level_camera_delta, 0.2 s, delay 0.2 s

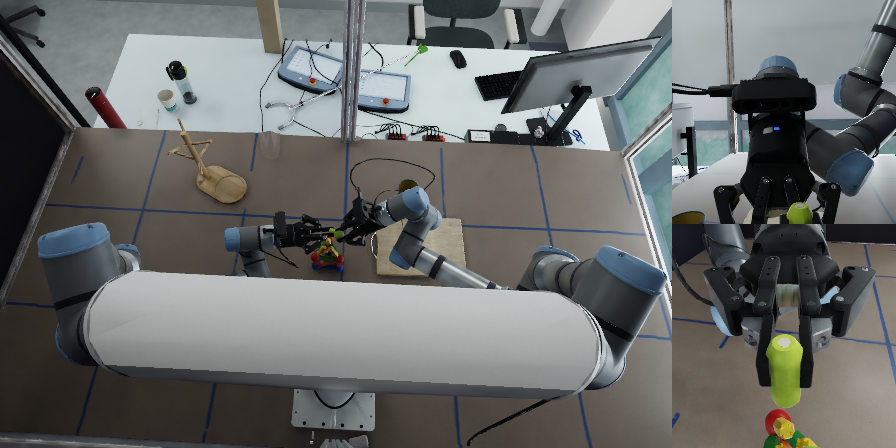R 22 1288 585, -74 66 -9, -12 0 99, 33. L -12 1218 564, 99 5 12, 12 1 -99, 18. Camera 1489, 1 90 44, 100 -1 0

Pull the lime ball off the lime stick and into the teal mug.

R625507609505500458467 L623530492502501562482
